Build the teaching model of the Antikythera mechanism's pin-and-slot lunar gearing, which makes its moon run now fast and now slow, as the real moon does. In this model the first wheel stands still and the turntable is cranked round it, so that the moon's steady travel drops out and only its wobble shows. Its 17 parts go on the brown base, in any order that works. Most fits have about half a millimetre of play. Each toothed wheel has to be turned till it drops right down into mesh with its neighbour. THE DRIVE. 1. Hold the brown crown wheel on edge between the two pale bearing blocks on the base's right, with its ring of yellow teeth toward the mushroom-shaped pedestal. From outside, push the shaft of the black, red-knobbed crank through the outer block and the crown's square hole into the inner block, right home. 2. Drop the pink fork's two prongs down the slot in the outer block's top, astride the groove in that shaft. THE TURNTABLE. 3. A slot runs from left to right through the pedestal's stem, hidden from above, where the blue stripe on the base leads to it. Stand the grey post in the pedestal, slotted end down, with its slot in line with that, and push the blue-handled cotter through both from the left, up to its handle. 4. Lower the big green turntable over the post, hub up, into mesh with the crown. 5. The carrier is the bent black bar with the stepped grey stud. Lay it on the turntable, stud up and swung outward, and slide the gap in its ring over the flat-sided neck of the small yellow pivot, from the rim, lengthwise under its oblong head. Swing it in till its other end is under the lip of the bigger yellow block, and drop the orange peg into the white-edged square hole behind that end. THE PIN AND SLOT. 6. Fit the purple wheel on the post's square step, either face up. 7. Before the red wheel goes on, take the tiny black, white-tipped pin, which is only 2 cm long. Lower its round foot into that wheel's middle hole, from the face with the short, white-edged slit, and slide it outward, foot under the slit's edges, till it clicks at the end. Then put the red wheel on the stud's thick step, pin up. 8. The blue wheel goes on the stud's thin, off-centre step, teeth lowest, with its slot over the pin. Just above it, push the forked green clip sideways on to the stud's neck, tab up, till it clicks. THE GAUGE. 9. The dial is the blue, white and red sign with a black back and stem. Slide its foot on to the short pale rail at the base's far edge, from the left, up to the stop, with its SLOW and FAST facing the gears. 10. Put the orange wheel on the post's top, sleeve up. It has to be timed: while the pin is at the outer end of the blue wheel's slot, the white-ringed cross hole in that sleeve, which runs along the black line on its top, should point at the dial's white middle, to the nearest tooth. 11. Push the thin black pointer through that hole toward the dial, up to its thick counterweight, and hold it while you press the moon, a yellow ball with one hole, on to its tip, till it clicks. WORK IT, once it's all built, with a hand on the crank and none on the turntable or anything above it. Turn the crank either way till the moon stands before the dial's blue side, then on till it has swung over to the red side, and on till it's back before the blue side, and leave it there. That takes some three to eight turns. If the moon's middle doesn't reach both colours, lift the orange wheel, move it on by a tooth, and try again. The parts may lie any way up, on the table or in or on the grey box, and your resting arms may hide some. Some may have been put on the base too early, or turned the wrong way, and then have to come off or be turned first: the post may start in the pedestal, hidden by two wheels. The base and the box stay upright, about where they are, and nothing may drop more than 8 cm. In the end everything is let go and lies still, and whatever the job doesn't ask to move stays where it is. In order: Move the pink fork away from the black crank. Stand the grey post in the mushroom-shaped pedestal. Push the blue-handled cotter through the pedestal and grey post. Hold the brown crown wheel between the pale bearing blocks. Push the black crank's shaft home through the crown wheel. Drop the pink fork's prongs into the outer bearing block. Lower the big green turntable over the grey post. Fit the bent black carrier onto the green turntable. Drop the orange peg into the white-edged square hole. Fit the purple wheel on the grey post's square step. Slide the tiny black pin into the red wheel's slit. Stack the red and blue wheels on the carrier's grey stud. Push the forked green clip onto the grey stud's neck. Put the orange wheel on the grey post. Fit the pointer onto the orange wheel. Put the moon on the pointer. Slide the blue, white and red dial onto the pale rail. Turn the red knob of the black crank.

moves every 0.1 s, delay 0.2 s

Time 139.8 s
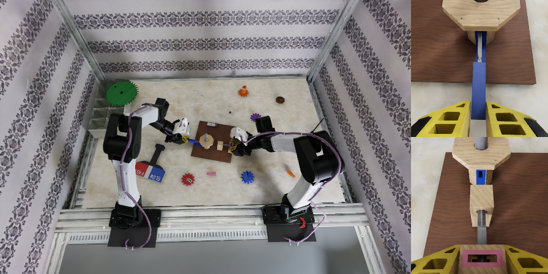C560 R523729365420558515518500598030 L477732375569571488482500402010

L501499501
hold
L500499501
hold
L499500500
L499501501
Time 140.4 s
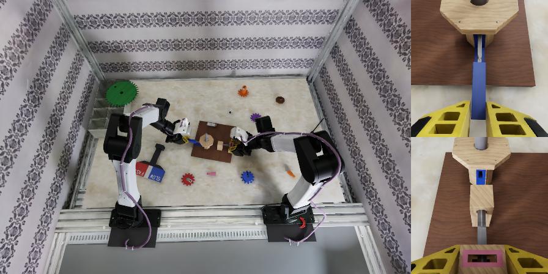C560 R523729365420558515518500598030 L478732375569571487481501402010

L500502502
L500501502
L499500502
L499500501
L499499500
L499500501
L499500501
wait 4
L500500501
L502501501498500497490
L504500500498500497490
L505499499499500497490
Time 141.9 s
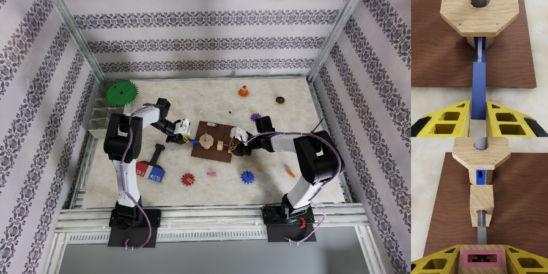C560 R523729365420558515518500598030 L478732375569571487481501402010

L504499499
L504499499
L505500499
L505500499
L506500500
L507500500
L508499499
L508499499
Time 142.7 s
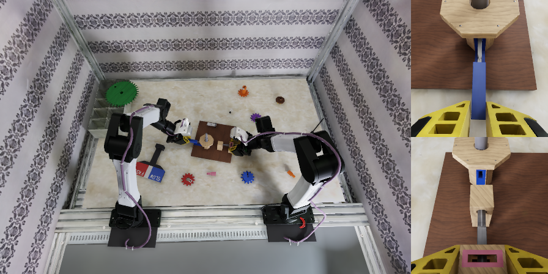C560 R523729365420558515518500598030 L479732375570570487481500402010

L508499499
L507500500
L506500500
L506500500
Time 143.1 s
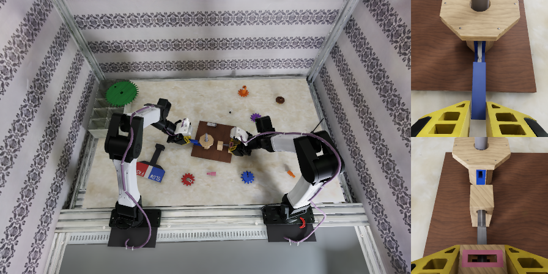C560 R523729365420558515518500598030 L479732374570570486481499402010

L506499500
L505500499
L504500499
hold
hold
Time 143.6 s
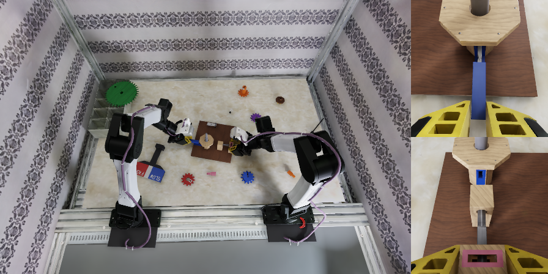C560 R523729366420558515518500598030 L481732374571569486481500402010

hold
hold
hold
L503499500
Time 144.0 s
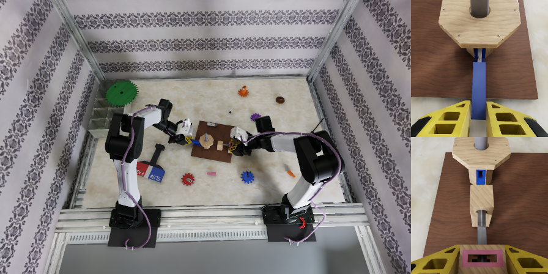C560 R523729366420558515518500598030 L481732374571569486481500402010

L507499500
L506499500
L508499500
L508499500501500501490
L507499500
L507499500
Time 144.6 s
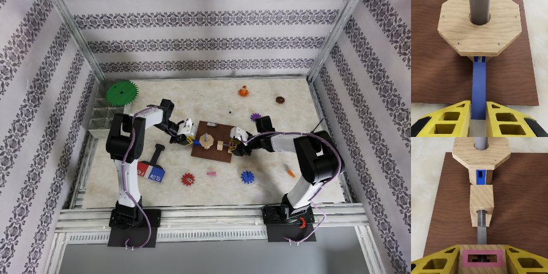C560 R523729366420558515518500598030 L483732374571569486481499402010

L509499499
L510498499
L509498499
L509498499503501501490
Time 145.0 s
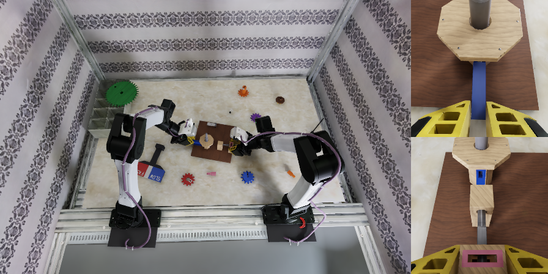C560 R523729366420558515518500598030 L484732374571569486482498402010

L509498499503501501490
L509499500503501501490
L509499500503501501490
L509498499503501501490
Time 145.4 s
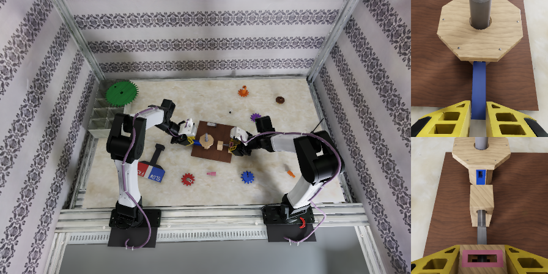C560 R523729366420558515518500598030 L484732374571569486482498402010

L509498499503501501490
L509498500503501501490
L509499500503502501490
L509498500503502501490
L509498500503502501490
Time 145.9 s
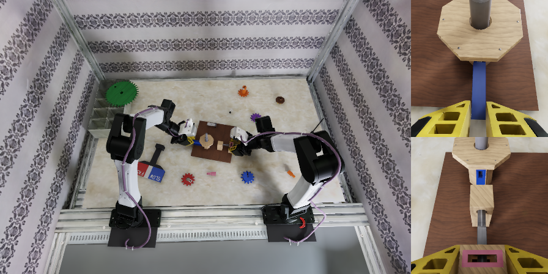C560 R523729366420558515518500598030 L484732374571569486483498402010

L509498500503502501490
L509498500503502501490
L506499500504502503490
L504499501506502505490
L504499501506502505490
L505499501506501504490
L506499501505501504490
L506498501505501504490
L506499500504501504490
L504500500503501503490
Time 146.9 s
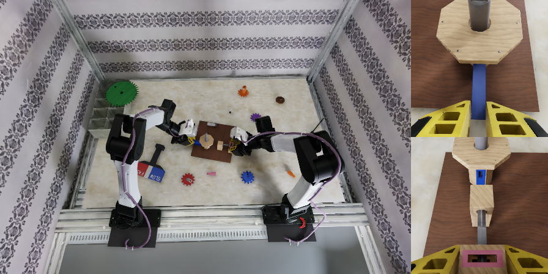C560 R523729366420558515518500598030 L485732373570570487482501402010

L501501501502500503490
L502501501502500503490
L502500501502500503490
L503500502503500503490
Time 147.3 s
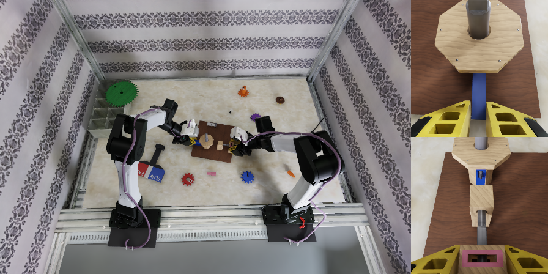C560 R523729366420558515518500598030 L486732373570570487482501402010

L504500501503500503490
L504500501503500503490
L504500501503500503490
L504500501503501502490
L504500501503501502490
L504500501503501502490
L504500501503501502490
L504500501503501502490
L504500501503501502490
L504500501503501502490
L504500501503501502490
L504500501503501502490
L504500501503501502490
L504500501503501502490
L504500501503501502490
R500500500500500500514 L502500501502500501514
R500500500500500500510 L500500501500500500510
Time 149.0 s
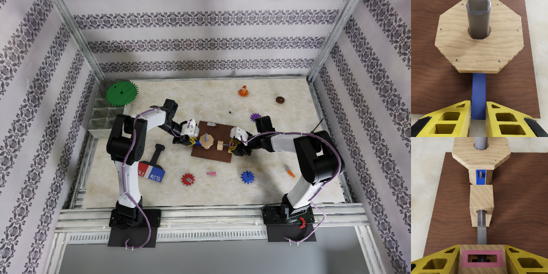C560 R523729366420558515518500598030 L486732373570571487482500402010

R507497496501498499506 L500500501500500500508
R516496491502496497500 L494502501
R523492492503497496500 L484497502500499503500
R528489495504499496500 L476492502499500504500
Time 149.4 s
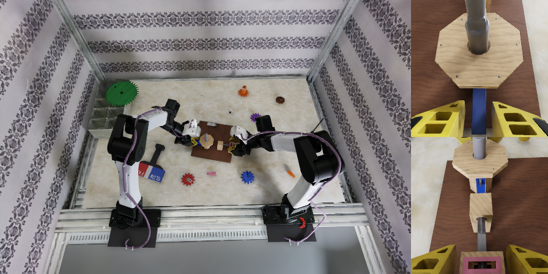C560 R524726365418555514519504598040 L488731373572568487480502402020

R521495494503498495500 L475490503500500504500
R513503491502497495500 L474488504500499504500
R507508490501496495500 L477487506500498504500
R506509491501497495500 L479485506501498503500
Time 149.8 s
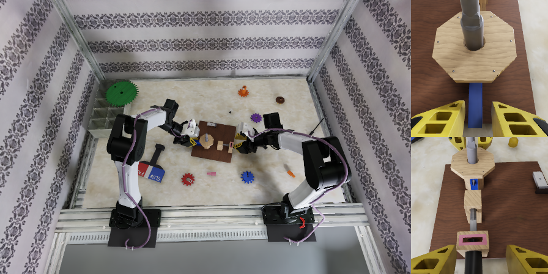C560 R528722366417554516521502598040 L486730373572568486480501402020

R506509492502497495500 L480484507502499503500
R506509493502497495500 L480484507502499503500
R506508494502498495500 L482486506501499504500
R506507496502499496500 L484488505501499504500
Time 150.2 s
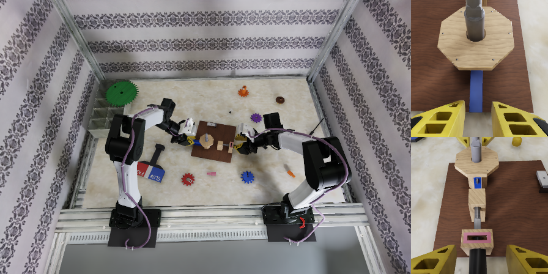C560 R528722365418555514519502598040 L484729373572568486480501402020

R505506498501500496500 L485489503501499504500
R504506498501500497500 L485491503501499504500
R503506498 L485491504501498504500
R502505499 L485491504501498504500
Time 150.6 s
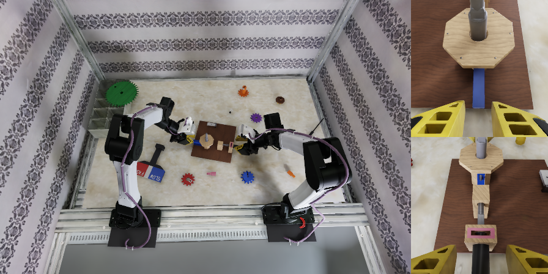C560 R529723365419556514517500599040 L483728374572568486480501402020

R502503499 L487492503501499504500
R501502499 L491496501500500504500
L494501498499500503500
L496505497499500503500
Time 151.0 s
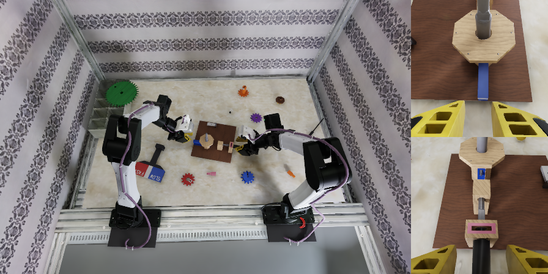C560 R530724364419557514517499599040 L481725375572569489481503402020

L497505498
L498504499
L499503499
L500502499
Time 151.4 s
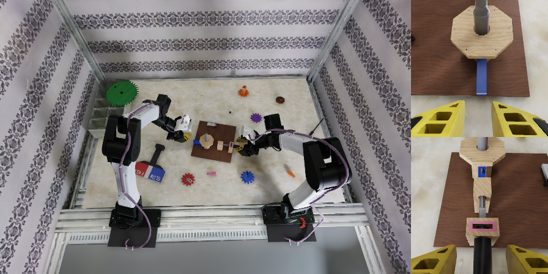C560 R530724364419558514517500598040 L480725375570571488481502402020

L500502499
L500502499
L500502499
L500502499
L500502499
L500502499
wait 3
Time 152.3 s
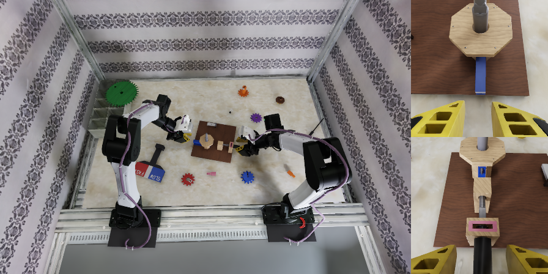C560 R530724364419558514517500598040 L480726375570571488481502402020

hold
R504491507497505498520
R508483514494509496520
R514482528493514494511
R518483541493517493500
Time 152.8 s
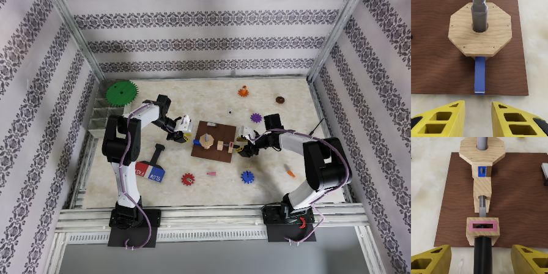C560 R531724364420559514520502598059 L480726374570571488481501402020

R518491539493516493500
R521501537490517492500
R523510537488518492500
R522511534489517493500
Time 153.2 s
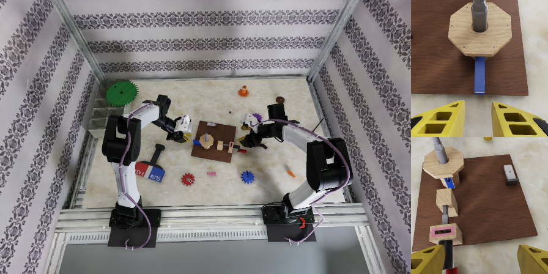C560 R535717377426563525534502594059 L480726374570571488481501402020

R524509536490518493500
R525508538490518493500
R523508536491517493500
R526509536492518493500
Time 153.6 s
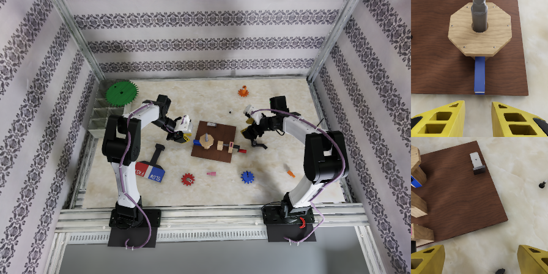C560 R541718387435569531549507587059 L480726374570571488481501402020

R529511535491519493500
R527511533492518494500
R530512534492519494500
R532513534492520494500
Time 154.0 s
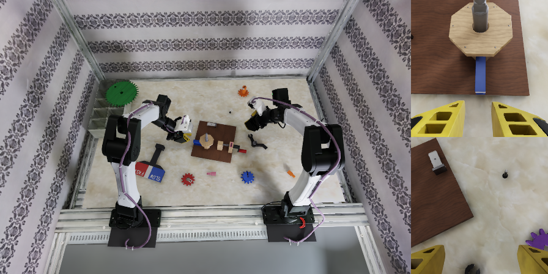C560 R548719398444574538563508577059 L480726375570571488481502402020

R530512531493518495500
R533513532493519494500
R535513532493520494500
R531513530493518495500
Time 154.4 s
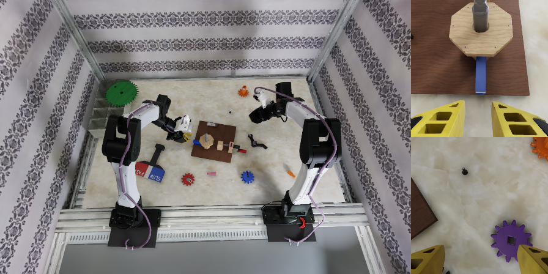C560 R556720407454578543575509565059 L480726375570571488481502402020

R534514529493519495500
R537515528493520494500
R534514525494518495500
R537515525494520494500
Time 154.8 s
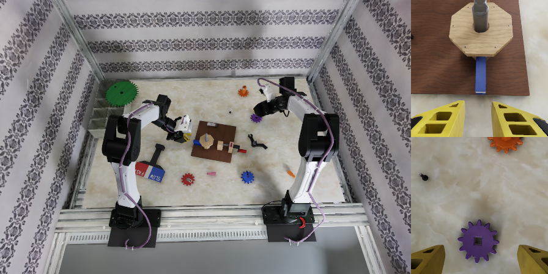C560 R565722416464581546585509551059 L480726375570571488481502402020

R540516525494521494500
R536516523494519495500
R540517522495520495500
R540517520495520495500
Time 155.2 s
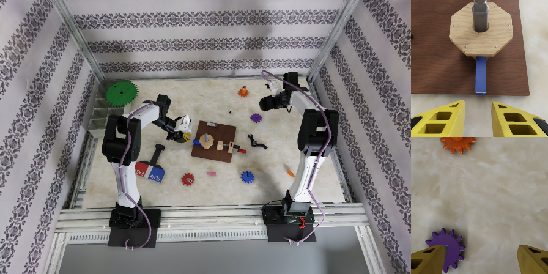C560 R575723424475583549593507535059 L480726375570571488481502402020

R538516519495519495500
R534515517496517495500
R530515514496514496500
R525515511496512496500
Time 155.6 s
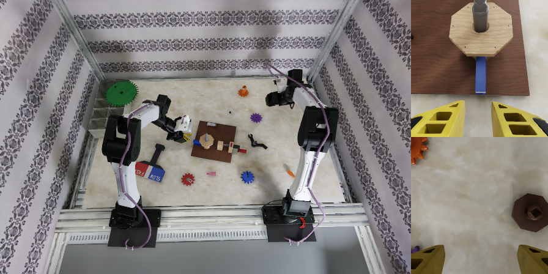C560 R584725429485585551598505520059 L480726375570571488481502402020

R523514510496511496500
R520514509497509496500
R515513507497507497500
R515513506497506497500
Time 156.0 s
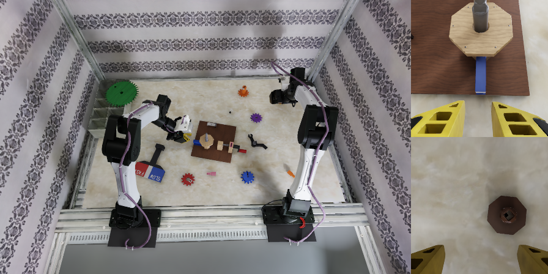C560 R590726432491586551599504511059 L480726375570571488481502402020

R515513507497506497500
R516513508498507497500
R517513508498507497500
R515513507498506497500
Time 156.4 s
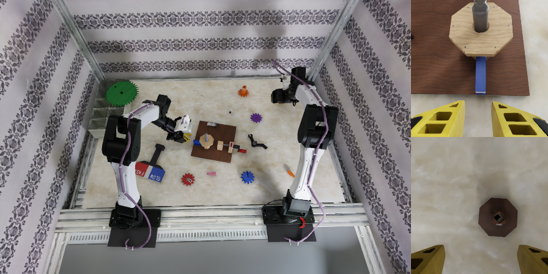C560 R591726433493586550600503508059 L480726375570571488481502402020

R512511507498505497500
R510511505498504497500
R508511504498503497500
R508511504498503497500
